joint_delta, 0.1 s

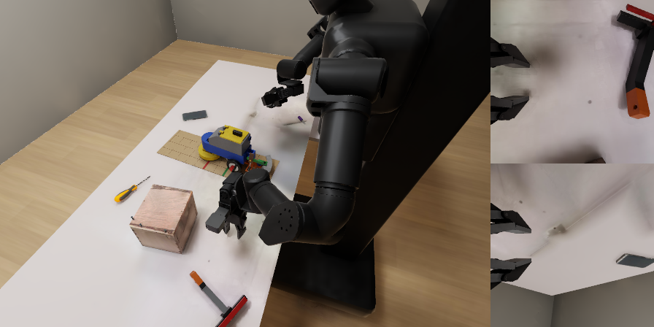R joints -15 -68 61 -127 -59 64 -68, 293 -374 121, 62 -44 -65, 50 -42 76, 40. L joints 3 56 -45 -113 125 -42 75, 229 341 32, -6 20 -98, 99 -14 -9, 44. Camera 57 743 851, 21 -65 -73, -95 -31 0

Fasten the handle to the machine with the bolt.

R508503485509467496481501 L507513497495495505494499
